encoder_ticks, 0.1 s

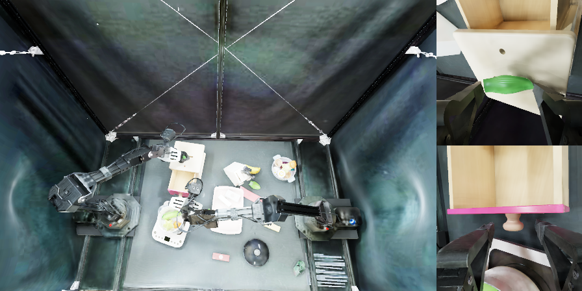R joints 3 52 -41 -41 63 125, 79 179 56, 56 35 -75, -12 -86 -49, 48. L joints 48 -11 38 -27 26 -8, 258 172 138, 30 -54 -79, 32 83 -45, 58. Camera -203 10 1244, 43 -1 -90, 1 -100 1
2082,2644,1578,1581,2760,3465,48,2594,1924,2485,1745,2346,1956,58

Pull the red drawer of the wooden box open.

2100,2587,1644,1560,2758,3472,49,2594,1922,2485,1754,2354,1947,18
